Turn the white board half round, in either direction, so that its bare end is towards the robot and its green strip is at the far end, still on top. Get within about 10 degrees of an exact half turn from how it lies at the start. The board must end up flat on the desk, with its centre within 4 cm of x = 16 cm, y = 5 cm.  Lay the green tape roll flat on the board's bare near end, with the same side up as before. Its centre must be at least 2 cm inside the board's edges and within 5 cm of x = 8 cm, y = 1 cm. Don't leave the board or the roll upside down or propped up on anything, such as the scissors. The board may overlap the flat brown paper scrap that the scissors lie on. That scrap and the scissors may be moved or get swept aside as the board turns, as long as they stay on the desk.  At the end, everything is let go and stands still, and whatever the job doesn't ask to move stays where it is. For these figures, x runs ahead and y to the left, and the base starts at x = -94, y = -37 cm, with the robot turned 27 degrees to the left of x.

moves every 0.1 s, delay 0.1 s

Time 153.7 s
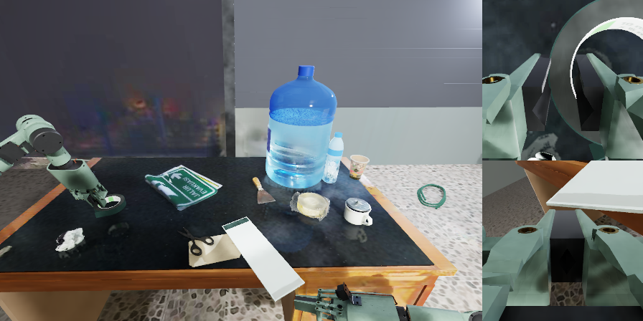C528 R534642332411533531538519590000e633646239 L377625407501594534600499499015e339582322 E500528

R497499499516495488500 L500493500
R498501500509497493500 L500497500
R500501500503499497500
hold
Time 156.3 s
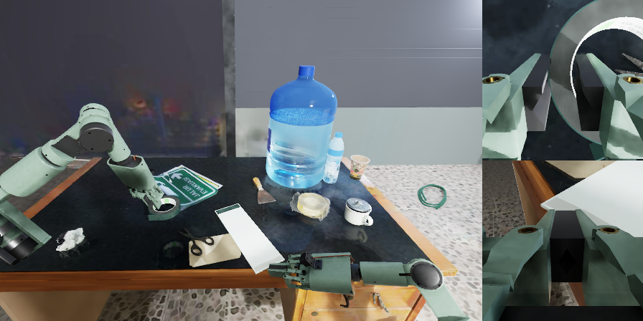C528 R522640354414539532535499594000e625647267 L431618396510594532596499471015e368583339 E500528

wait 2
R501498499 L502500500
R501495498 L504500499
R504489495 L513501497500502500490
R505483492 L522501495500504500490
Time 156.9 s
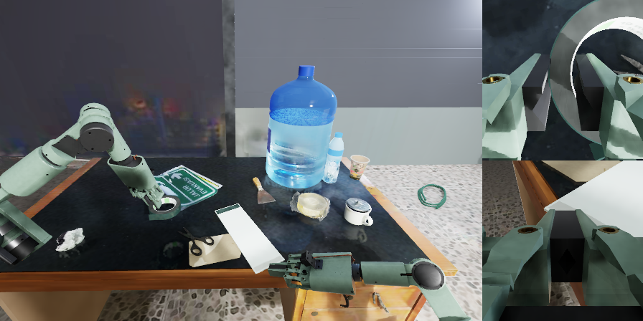C528 R522638352414539532535500594000e625647268 L433618395510594532596499471015e370583340 E500528

R509484497 L534502491500505500490
R511487503500501499500 L543503490500506500490
R516485511500503499500 L548503489500507500490
R520484516501504500500 L550503488500507500490
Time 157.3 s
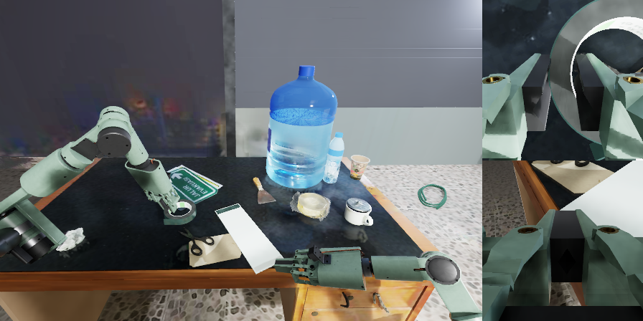C528 R527631353415540534537500593000e628646271 L450619391513594531593499463015e381584342 E500528

R524482520501505500500 L551503488500507500490
R525480521500505500500 L550503488501507500490e539504503
R525479522500505500500 L551503488501507500490e541504501
R525480521500504500500 L552503487500507500490
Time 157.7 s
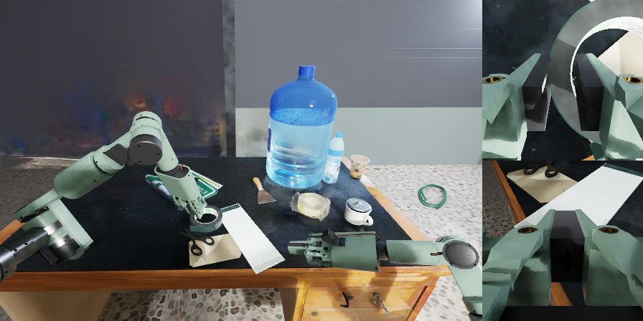C528 R538623362417539540544500590000e633643277 L471621385516594530589500454015e396584344 E500528

R522483517501504500500 L551504487500507500490
R517487514501503500500 L550507488500507499490
R511492509500502499500 L545510489500506499490
R506495505 L539511490500505500490
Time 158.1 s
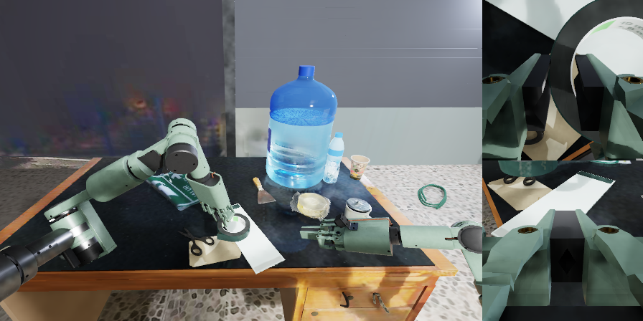C528 R545618368419539544548499588000e636640281 L492623380520594528584499446015e410584343 E500528

R502498502 L527510494500504500490
L517508496
L507505498
L502503499
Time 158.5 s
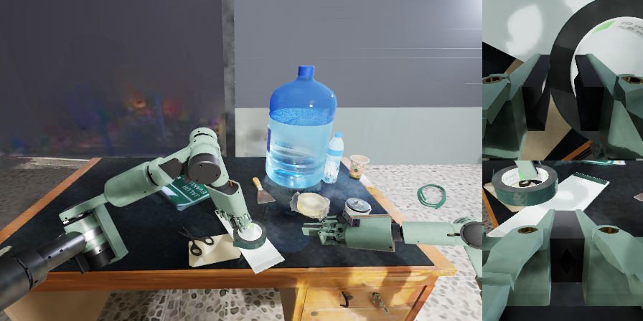C528 R545617368420540544548499588000e637639283 L501626378521594528582499442015e417584342 E500528

hold
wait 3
L500501500
L500502500
L500506500
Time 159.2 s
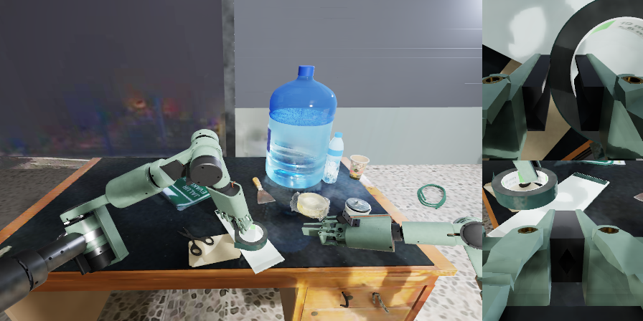C528 R545617368420540544548499588000e637639283 L501627378521594527582499442015e417585342 E500528

L500509500
L500514500500501500490
L500518500
L499518500
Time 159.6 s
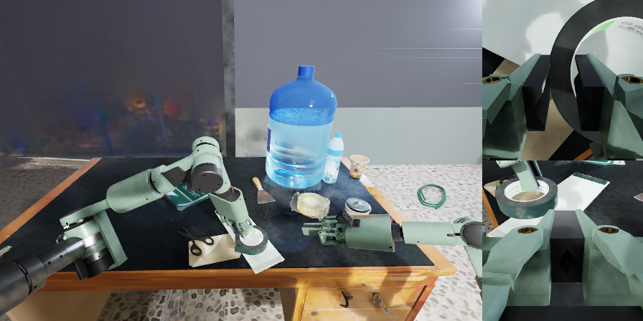C528 R545617368420540544548499588000e637639283 L501633378521594527581499442015e416588341 E500528

L499516500
L500512500
L500508500
L500504500500500501518
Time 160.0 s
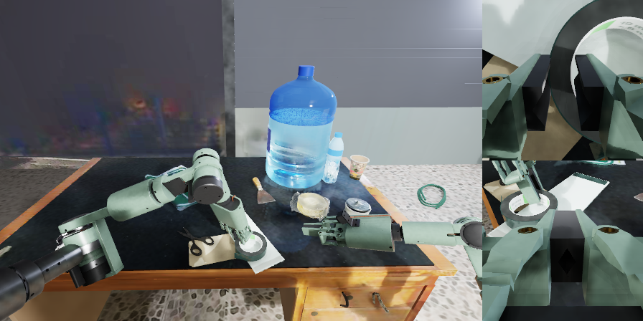C528 R545617368420540544548499588000e637639283 L501638378521594527581499442015e415591340 E500528

L500501499500500501518
L500500499500500500516
L500500500500500500505
hold
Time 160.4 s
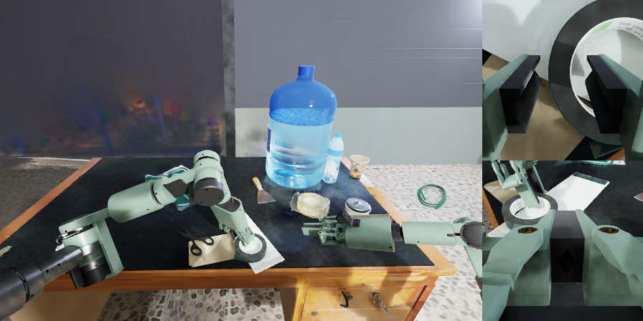C528 R545617368420540544548499588000e637639283 L500638378520594527582499442031e415591340 E500528

hold
L500497500
L500495500
L500484500
L500474500
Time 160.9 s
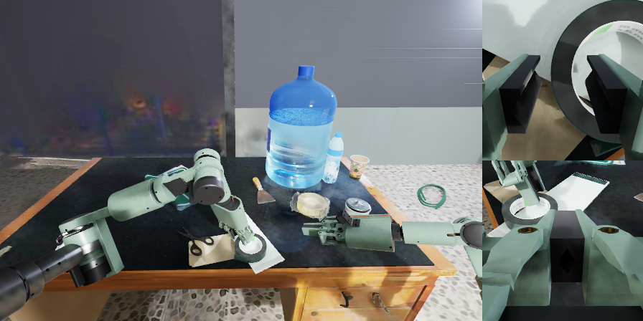C528 R545617368420540544548499588000e637639283 L500635378520594527581500442031e416589340 E500528

L498470499
L495469497
L484472490
L474476485
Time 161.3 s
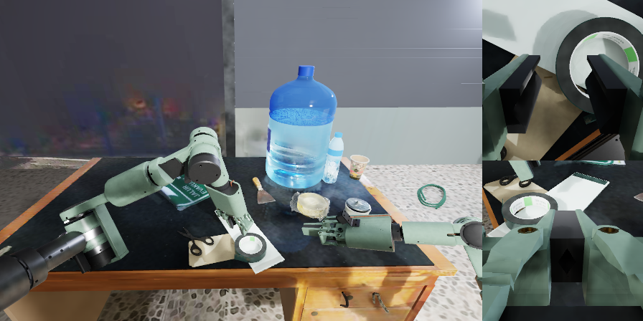C528 R546617368420540545548499588000e637639283 L498622376520594528581500442031e415584343 E500528

L463478479
L456477475
L461481478
L468484481
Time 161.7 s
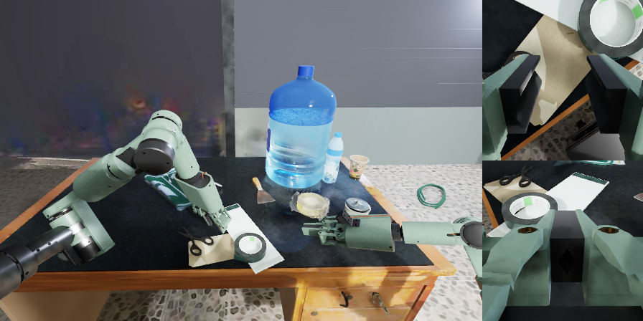C528 R545617368420540544548499588000e637639283 L481613367520594528582500442031e407583344 E500528

L480490489
L491496496e498504499
L496498498e501505499
hold
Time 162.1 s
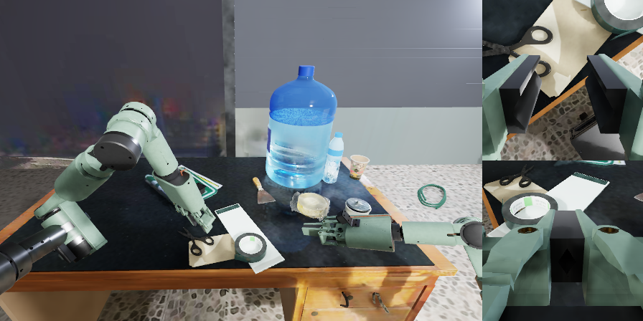C528 R545617368420540544548499588000e637639283 L475610364520594528582500442031e403583344 E500528

hold
hold
hold
hold
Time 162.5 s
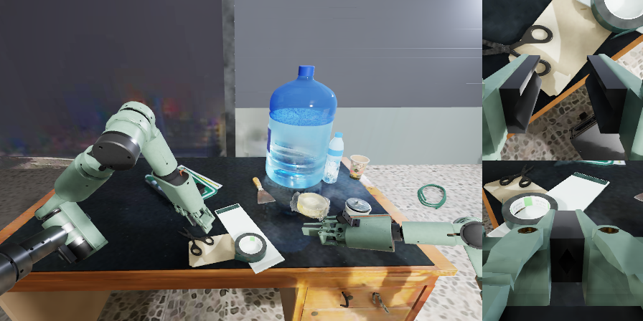C528 R545617368420540544548499588000e637639283 L475610364520594528581500442031e403583344 E500528

hold
hold
hold
hold
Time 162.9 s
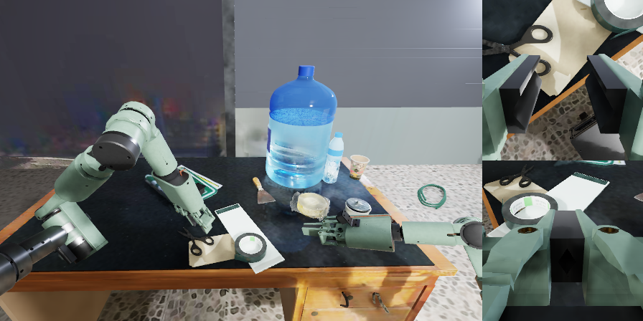C528 R545617368420540544548499588000e637639283 L475610364520594527581500442031e403583344 E500528

hold
hold
hold
hold
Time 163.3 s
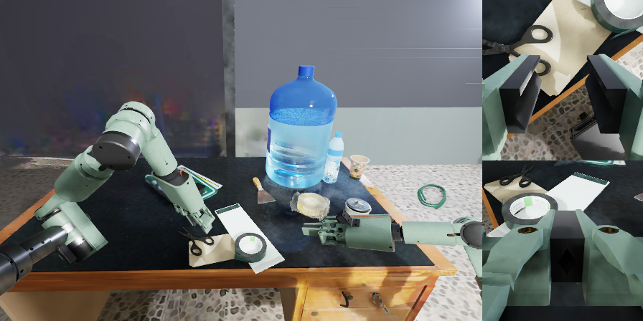C528 R545617368420540544548499588000e637639283 L475610364520594527581500442031e403583344 E500528

done
